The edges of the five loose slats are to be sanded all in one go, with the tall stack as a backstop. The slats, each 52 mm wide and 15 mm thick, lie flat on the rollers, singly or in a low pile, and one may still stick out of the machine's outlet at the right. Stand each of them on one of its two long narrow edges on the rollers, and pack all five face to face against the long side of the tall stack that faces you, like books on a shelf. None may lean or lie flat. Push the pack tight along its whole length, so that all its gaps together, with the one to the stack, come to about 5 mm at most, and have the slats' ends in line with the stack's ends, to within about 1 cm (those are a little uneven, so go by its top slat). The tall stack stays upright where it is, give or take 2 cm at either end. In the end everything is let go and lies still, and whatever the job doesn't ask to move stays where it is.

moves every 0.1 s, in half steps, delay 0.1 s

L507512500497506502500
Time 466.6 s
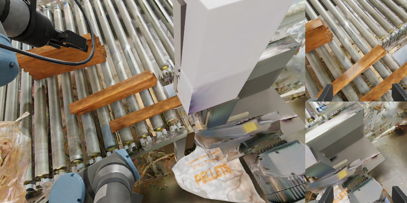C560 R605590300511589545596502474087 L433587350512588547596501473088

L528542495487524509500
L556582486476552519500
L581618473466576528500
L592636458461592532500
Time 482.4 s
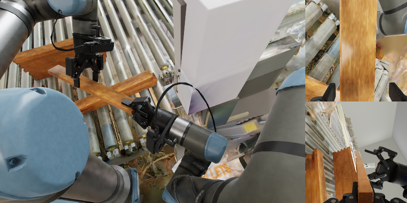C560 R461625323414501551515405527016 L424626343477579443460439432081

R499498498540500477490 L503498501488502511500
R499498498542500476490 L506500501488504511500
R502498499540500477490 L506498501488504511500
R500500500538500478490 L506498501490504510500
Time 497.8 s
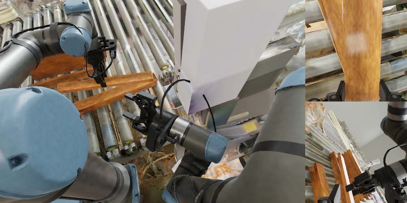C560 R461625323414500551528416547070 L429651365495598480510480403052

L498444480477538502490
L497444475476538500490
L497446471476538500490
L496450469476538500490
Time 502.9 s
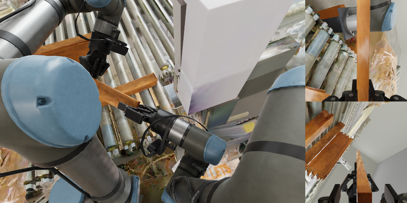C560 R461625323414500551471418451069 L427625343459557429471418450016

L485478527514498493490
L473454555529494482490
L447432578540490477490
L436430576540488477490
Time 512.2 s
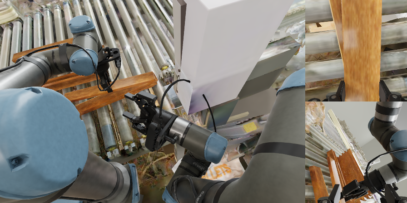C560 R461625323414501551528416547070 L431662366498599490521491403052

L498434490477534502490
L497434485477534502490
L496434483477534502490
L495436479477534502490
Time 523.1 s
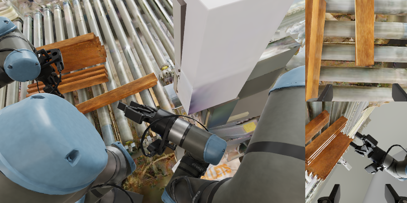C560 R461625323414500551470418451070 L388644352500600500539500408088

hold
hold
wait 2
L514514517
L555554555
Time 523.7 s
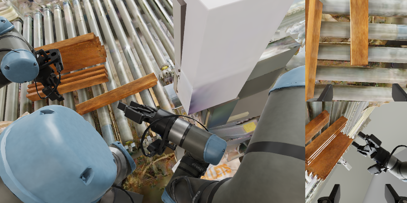C560 R461625323414500551470418451070 L389643350500600500540500408088

L617610594
L676658607
L711674587
L703658551
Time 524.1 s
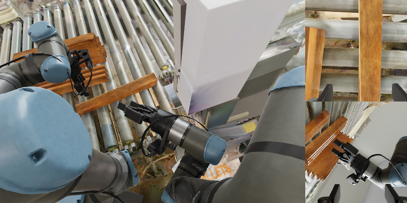C560 R461625323414500551470418451070 L411662365500600500539500408088

L649610521
L570554503
L517516500
hold
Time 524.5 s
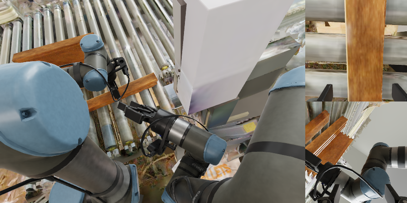C560 R461625323414500551470418451070 L434680370500600500539500408088

hold
hold
hold
R500500500463500523500 L500500500500498500460
R500500500423500546500 L500500500500498500460
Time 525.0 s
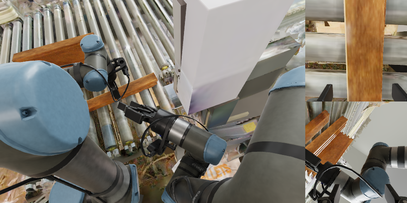C560 R461625323414500551471417452070 L434680370500600500539500408087

R500500500392500565500 L500500500500498500460
R499500498391500564500 L500500500500500500460
R499500498392500565500 L500500500500500500460
R500500500393500564500 L500500500500500500460
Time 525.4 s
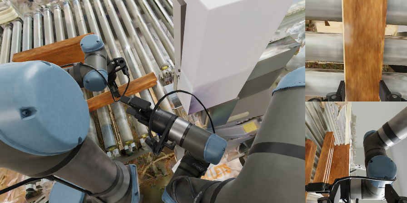C560 R461625323414500551506401511070 L434680370500600500540500408052

R500502500431500541500 L500500500500500500460
R500502500471500518500 L500500500500500500460
hold
hold
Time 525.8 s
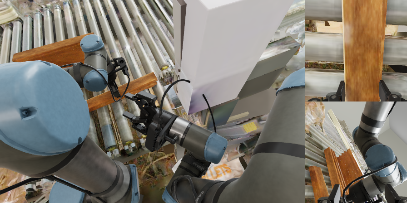C560 R461625323414500551528416547070 L434680370500600500540500408052

hold
L500474500
L500448500
L499424498493514500490
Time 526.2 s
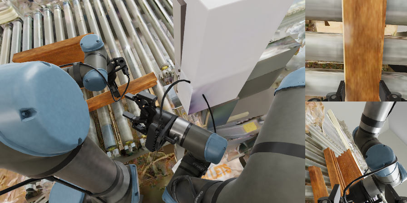C560 R461625323414500551528416546070 L434678370500600500540500408052

L499422496484526501490
L497422492477538502490
L499424488477536502490
L496424483477538502490
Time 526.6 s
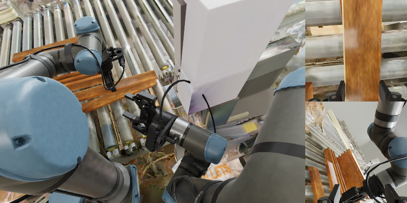C560 R461625323414500551528416546070 L434667369499600491529492404052

L496424481477536502490
L494424477477538502490
L495426475478536500490
L494430470477538502490
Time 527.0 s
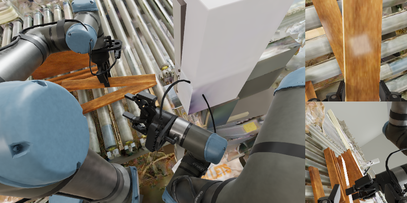C560 R461625323414500551528416546070 L433652365494597476504476403052

L492430467477538502490
L491432465477538502490
L488434462477536502490
L485434443477536502490
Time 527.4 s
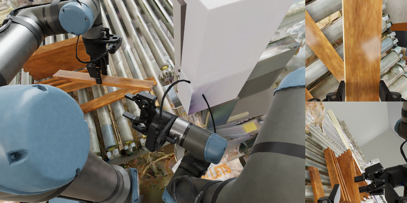C560 R461625323414500551528416546070 L431640359486592464482462409052

L480434422477538502490
L478442416477538502490
L481448423477538502490
L489470456486524500490
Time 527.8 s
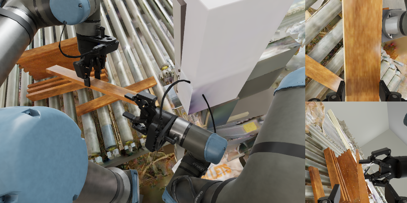C560 R461625323414500551528416546070 L428628347476586455463449422052

L495486479494510499490
hold
hold
hold
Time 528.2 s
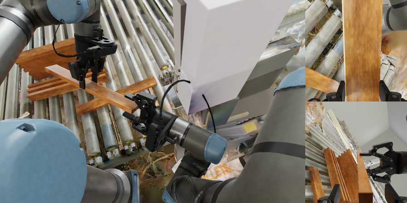C560 R461625323414500551528416546070 L427626343473584453458446427052

hold
R500500500500500500460
R500500500500500500460
R500500500500500500460
R500500500500500500460
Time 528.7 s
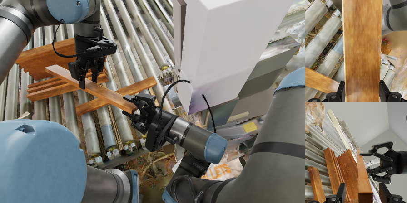C560 R461625323414500551528416546046 L427626343473584453458446427052

R500500500500500500461
R500500500500500500470
R500500500500498500483
R500500500500498500483
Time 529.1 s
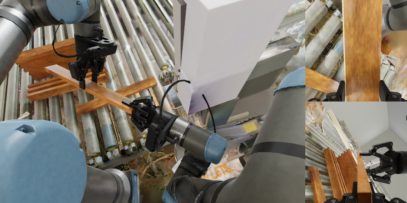C560 R461625323414500551528416546016 L427626343473584453457446427052

R500500500500500500483 L500500500500500500529
L500500500500500500529
R500500500537500477490 L501498502486500507529
R500498500577500454490 L501498502474500515521
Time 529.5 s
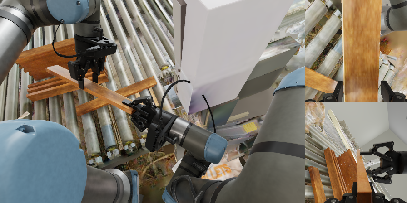C560 R461625323414500551527415545017 L427626343473584453458445428066

R500498500607500436490 L501496504464500522509
R501496502608500438490 L502498503466500521500
R500500500569500459490 L502498503477500513500
R500500500568500461490 L502500503479500512460
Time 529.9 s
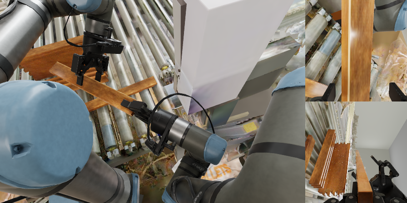C560 R461625323414500551493401488016 L427625343464569438465428440081

R500498500572500457490 L499498503476500514460
R500498500569500459490 L501500504477500513460
R500496500534500482490 L501500502488500508460
L501502502498500501460
